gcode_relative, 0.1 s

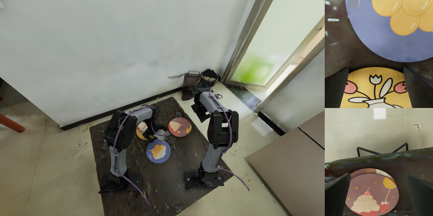R 365 -262 107, 12 -42 -90, -95 -31 1, 85. L 272 48 17, -30 -27 -91, -67 74 0, 85. Camera -117 13 827, 62 -3 -79, -4 -100 1

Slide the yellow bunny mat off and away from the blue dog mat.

T1 G91 G1 X0.0 Y0.0 Z0.0 A0.0 B0.0 C0.0 S85.9
T2 G91 G1 X9.0 Y3.5 Z-0.3 A0.1 B-0.1 C4.5 S85.6
